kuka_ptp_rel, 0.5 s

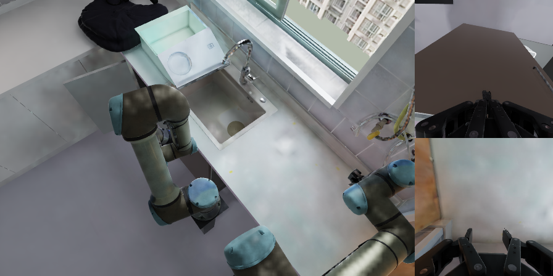R joints 82 -99 115 -116 -89 -8, 470 -141 944, 17 0 -99, 0 100 0, 60. L joints 163 -55 145 -194 -123 59, 123 578 636, 57 3 -82, -17 98 -8, 1. Camera -132 8 1928, 26 34 -91, 80 -60 0

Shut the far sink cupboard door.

R: GRIP(59.9)
L: PTP_REL {A1 -0.34, A2 0.94, A3 -0.15, A4 -1.69, A5 -0.31, A6 0.48}
L: GRIP(0.3)
